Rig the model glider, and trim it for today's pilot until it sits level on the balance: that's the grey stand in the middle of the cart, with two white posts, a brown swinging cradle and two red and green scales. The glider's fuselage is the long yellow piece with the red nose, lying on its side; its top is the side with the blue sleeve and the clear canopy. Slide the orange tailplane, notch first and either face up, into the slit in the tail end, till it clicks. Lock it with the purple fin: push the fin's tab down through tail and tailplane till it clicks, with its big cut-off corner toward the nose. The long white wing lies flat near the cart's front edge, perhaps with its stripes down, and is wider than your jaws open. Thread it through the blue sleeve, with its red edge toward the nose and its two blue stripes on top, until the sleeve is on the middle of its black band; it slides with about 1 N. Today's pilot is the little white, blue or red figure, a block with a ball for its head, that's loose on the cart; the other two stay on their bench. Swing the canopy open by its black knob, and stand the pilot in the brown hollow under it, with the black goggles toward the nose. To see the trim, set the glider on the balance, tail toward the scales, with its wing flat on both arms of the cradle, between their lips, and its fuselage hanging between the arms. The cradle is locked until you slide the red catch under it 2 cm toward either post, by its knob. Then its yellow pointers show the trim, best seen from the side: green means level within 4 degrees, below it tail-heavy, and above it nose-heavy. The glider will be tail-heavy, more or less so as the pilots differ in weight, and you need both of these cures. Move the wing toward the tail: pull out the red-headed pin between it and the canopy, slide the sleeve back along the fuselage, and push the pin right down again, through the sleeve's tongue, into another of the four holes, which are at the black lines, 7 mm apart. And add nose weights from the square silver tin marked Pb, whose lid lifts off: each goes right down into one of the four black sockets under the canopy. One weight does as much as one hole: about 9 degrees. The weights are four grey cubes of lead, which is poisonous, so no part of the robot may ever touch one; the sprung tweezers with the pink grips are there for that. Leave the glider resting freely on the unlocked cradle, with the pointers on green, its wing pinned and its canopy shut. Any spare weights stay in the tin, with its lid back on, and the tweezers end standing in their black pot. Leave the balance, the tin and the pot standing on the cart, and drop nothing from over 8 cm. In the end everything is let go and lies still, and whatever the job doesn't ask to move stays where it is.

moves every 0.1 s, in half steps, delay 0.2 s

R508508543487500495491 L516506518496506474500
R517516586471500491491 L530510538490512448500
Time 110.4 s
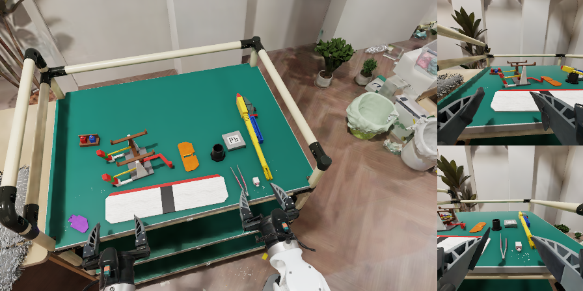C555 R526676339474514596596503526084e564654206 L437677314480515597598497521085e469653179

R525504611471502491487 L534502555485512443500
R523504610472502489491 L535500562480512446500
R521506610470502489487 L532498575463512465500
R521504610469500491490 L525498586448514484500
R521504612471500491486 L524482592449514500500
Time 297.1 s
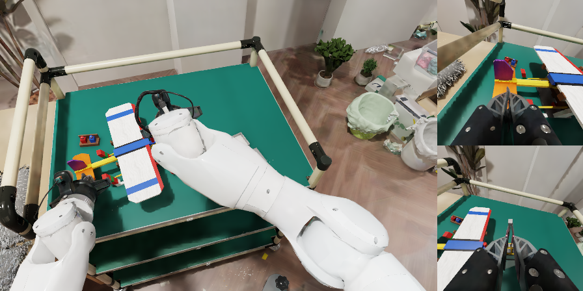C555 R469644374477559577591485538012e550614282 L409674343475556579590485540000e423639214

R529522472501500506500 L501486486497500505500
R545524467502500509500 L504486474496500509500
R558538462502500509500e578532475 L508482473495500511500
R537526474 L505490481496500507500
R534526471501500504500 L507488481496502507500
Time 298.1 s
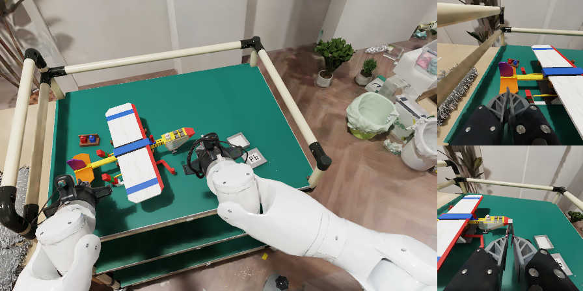C555 R490657358471553580593495537012e579628271 L412667334467557575592500540000e422640209

R529520480501502504500
R522514485
R520512486
R516508492501500502500
R514508493
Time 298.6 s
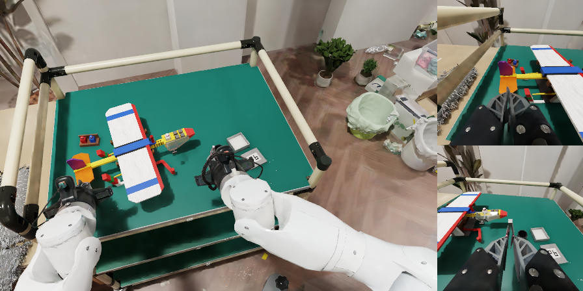C555 R496660354470551580593498536012e587630267 L412667334467557575592500540000e422640208

R514510491
R512506491
R512506493501500502500
R509506496
R507504497
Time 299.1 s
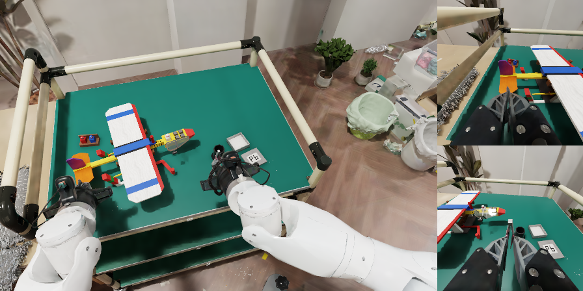C555 R499661352469550581593499536012e590630265 L412667334467557575592500540000e422640208

R502500499
hold
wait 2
R508494529504500501500
R511486558505500503500
R513484557506502501500
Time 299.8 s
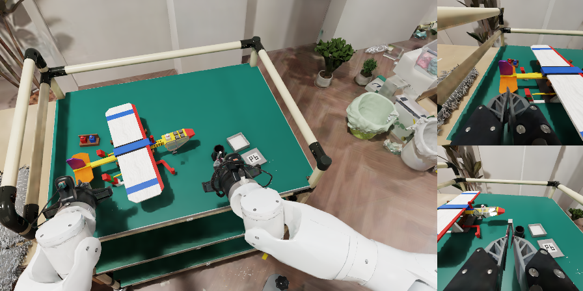C555 R499661355468549581593500537012e590629265 L412667334467557575592500540000e422640208

R511484556508502502500
R506486563507500504500
R509490551
R503516531
R495540521
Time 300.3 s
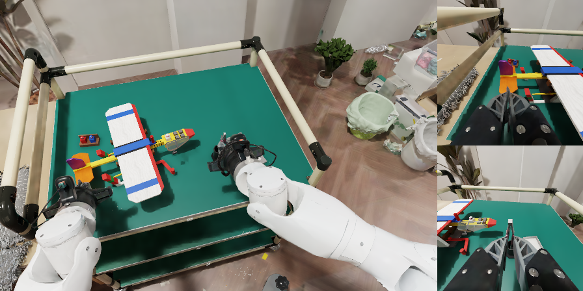C555 R502659369468544584593500536012e588628268 L412667334467557575592500540000e422640208

R494556515
R495558513
R494558509e475522492
R496558507e473522492
R497544505
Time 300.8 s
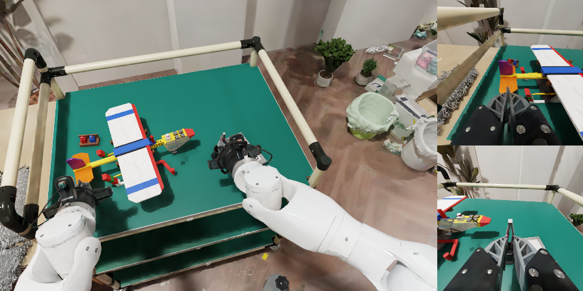C555 R501670373467543584593499537012e584629269 L412667334467557575592500540000e422640208

R499532506
R495516503500500500522
R496508499500500500522
R498502500500500500512
R497502497
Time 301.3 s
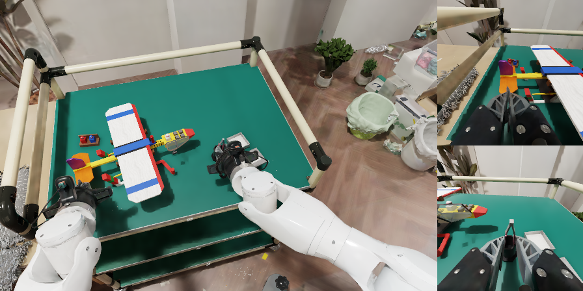C555 R501676374468543584593500536032e581632268 L412667334467557575592500540000e422640208

R497502497
R497502497
R497502497
R508490473
R520476449
R519482463
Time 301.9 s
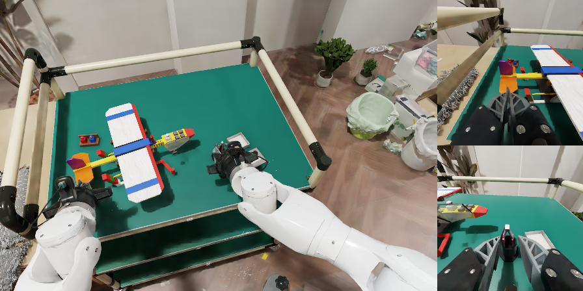C555 R501676372468544584593500536033e583631267 L412667334467557575592500540000e422640208

R535498483493494496515
R559512493483492492515
R561506504489496493508
R552508506489494495518
R554516506483492492518
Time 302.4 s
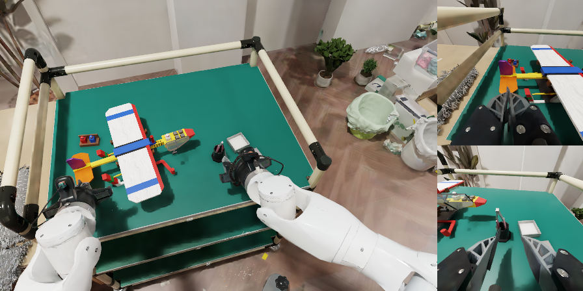C555 R511676366466551579592499540047e593629264 L412667334467557575592500540000e422640208

R562512517488496491509
R536502513495498497500
R531504509495498497517
R529506507491496496517
R533504510493498496509
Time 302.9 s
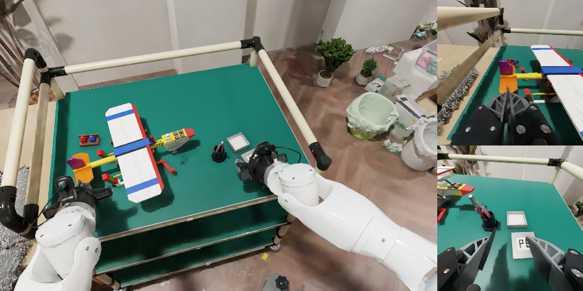C555 R521680367464561571589499545072e598624264 L412667334467557575592500540000e422640208

R527504508495498497500e505498497
R523506505e503500497
R519502507496500499500
R518504502
R519502505497500497500
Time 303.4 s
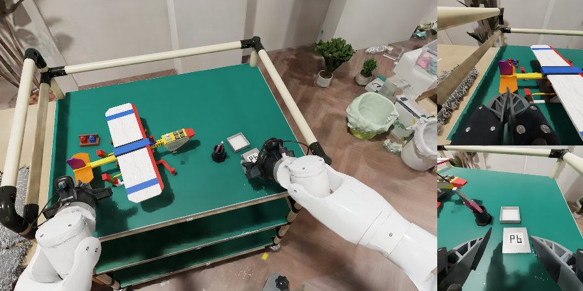C555 R526682368464566566588500548080e600623265 L412667334467557575592500540000e422640208

R519504505497498497500
R513500505
R511498507
R503496503
R503496503
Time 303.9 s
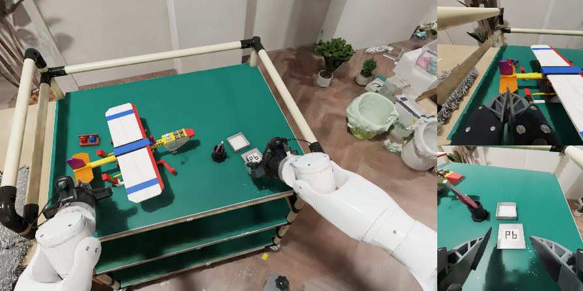C555 R529683368465568564587500548080e600622265 L412667334467557575592500540000e422640208

R503498503
R503498503
R503498503
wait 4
R500516500
R500530500
R499534498
R497530495
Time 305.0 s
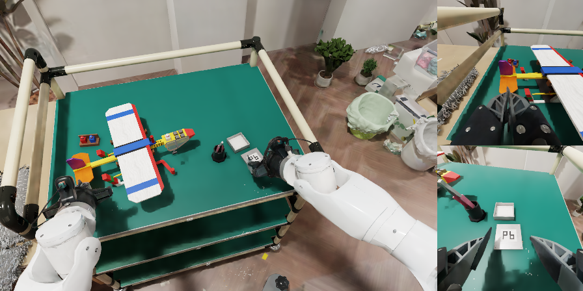C555 R530685369465567565588499548080e600622265 L412667334467557575592500540000e422640208

R497522497
R494518501
R491516504
R490514506
R490510508
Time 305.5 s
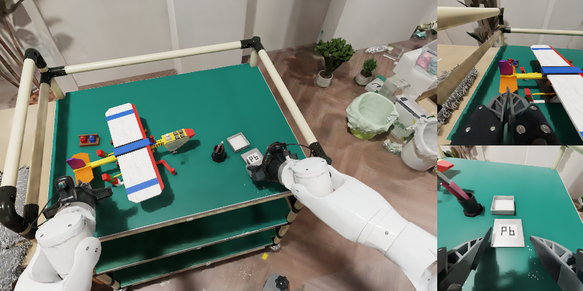C555 R530690369465568565588499548080e598623265 L412667334467557575592500540000e422640208

R492510506
R493506503
R494500501
R494500499498498500460
R496500499498498500460
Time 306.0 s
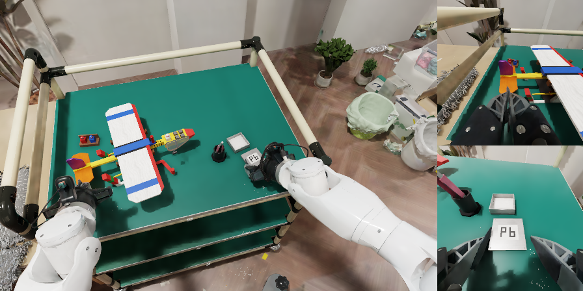C555 R529692371465568565588499548080e596624266 L412667334467557575592500540000e422640208

R496500499500500502460
R496502499500500502460
R496502499500500500460
R498500500500500500460
hold
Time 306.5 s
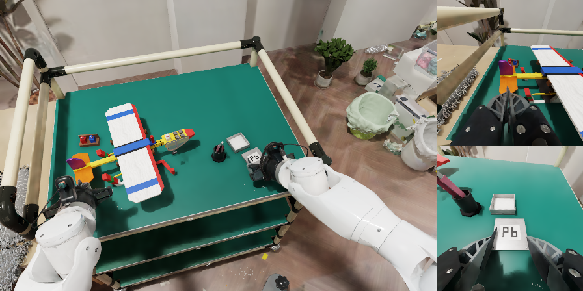C555 R529692371465568564587499549061e596624267 L412667334467557575592500540000e422640208

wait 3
R498472500
R498444500
R481444526511500498490
R462460549517502496490
R444484555519502496490
R443492560522502495490
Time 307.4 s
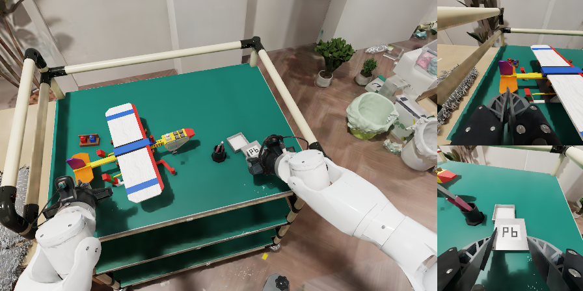C555 R525684374466565568587495548061e594623268 L412667334467557575592500540000e422640208

R463508543514502495490
R478514526509502498490
R497518514
R499520504
R501512502
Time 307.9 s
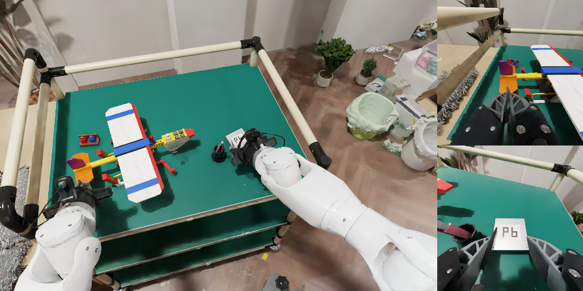C555 R516685384469558575588488546061e582625273 L412667334467557575592500540000e422640208

R500504500
R501500504
R504500509
R503500513
R503496515
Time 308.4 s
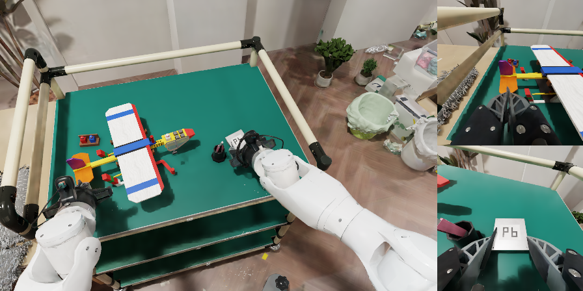C555 R517687384469558575588488546061e580625273 L412667334467557575592500540000e422640208

R502500511491498502490
R502506509480498506490
R504506509478500505490
R504506507480502506490
R505504505489502504490
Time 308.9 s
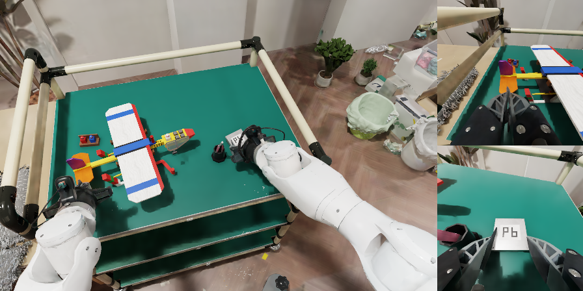C555 R516688386465566566587497549061e578623276 L412667334467557575592500540000e422640208

R505500505
R503500503500500500514
R501500502500500500512
R502500500500500500509
hold
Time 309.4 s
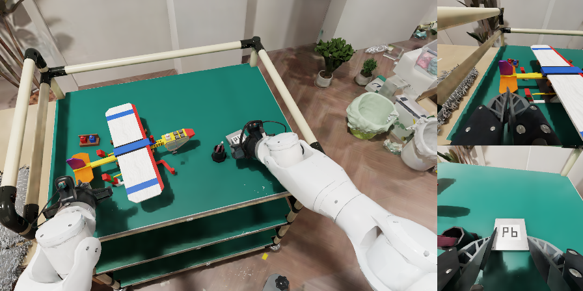C555 R517689387465568564588500548071e576621277 L412667334467557575592500540000e422640208

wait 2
R505474497
R508448492
R522424478502500499500
R527416465504498499500e570502471
R518412443514492495492e580508457
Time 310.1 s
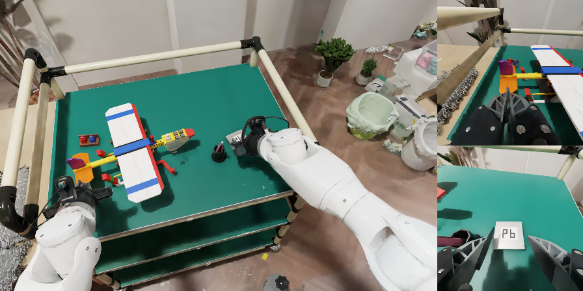C555 R519680384466568565588499548071e583621275 L412667334467557575592500540000e422640208

R504410423520488492492
R482420411520488492486
R467424412520490492490
R429456426513496499487
R401484442507502506491
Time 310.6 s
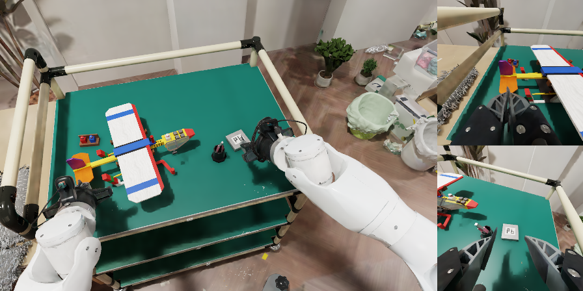C555 R518657366466559574584483552053e595623267 L412667334467557575592500540000e422640208

R379514457500504510490
R381528474495508511494
R382538485491512512492
R384542487491512514494
R385542490491512514492
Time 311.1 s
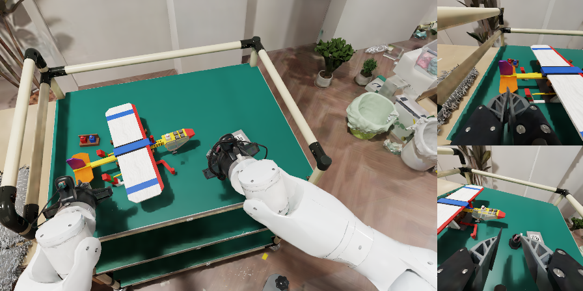C555 R492659358467556576588490546040e581631267 L412667334467557575592500540000e422640208

R389540492493512513495
R435524497497506505500
R482510498
R507500506
hold
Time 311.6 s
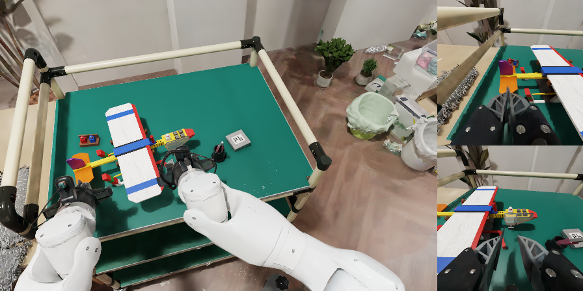C555 R471667356467557575592500540033e560635268 L412667334467557575592500540000e422640208

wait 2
R493514521
R483530539500502498500
R481530537
R485522527
R494510515
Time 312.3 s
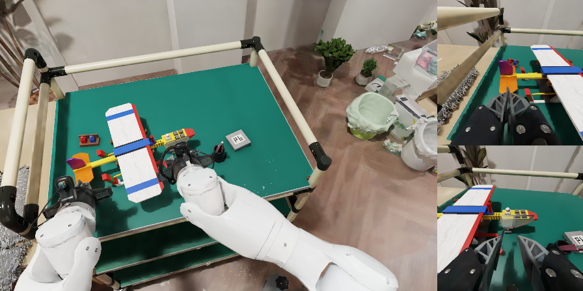C555 R469671362468557576592499539033e557634269 L412667334467557575592500540000e422640208

R497504503
R497500497500500500477
R495500497500500500477
R495500497500500500488
hold
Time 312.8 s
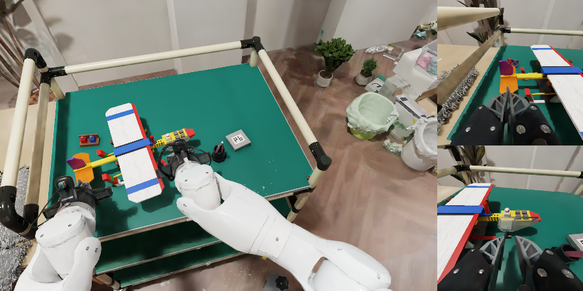C555 R468672364469557576592499539014e554633270 L412667334467557575592500540000e422640208

hold
hold
R498500500500498500506
hold
R500486502
R500472502
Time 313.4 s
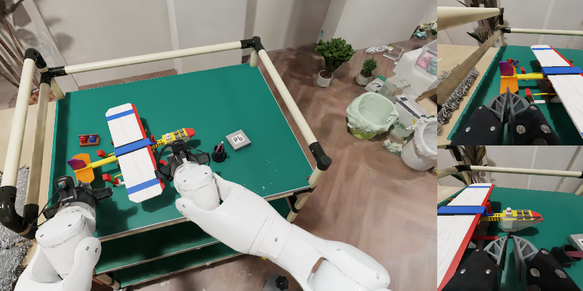C555 R468672364468557576592499539014e554632271 L412667334467557575592500540000e422640208

R498464510498500500500
R494464517494500499500
R492468525492502498500
R489474528492502498500
R489482530493500496500
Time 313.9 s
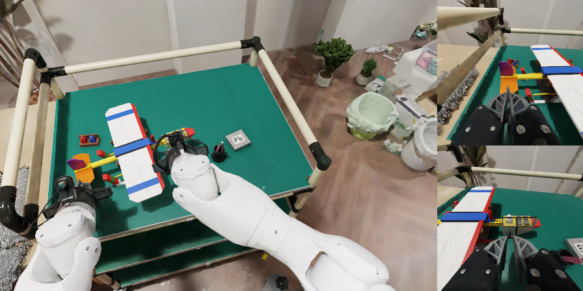C555 R467665366469561573592498540014e551629273 L412667334467557575592500540000e422640208

R488488532491500496500
R488494534491502496500
R488500534491502496500
R490506533491500496500
R491510531493500496500
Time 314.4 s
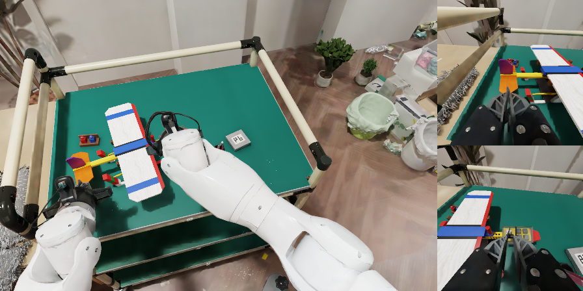C555 R463663375472567569592498539014e542620277 L412667334467557575592500540000e422640208

R496506518497500497516
R501502506498500500516
R501502502498500500510
hold
hold
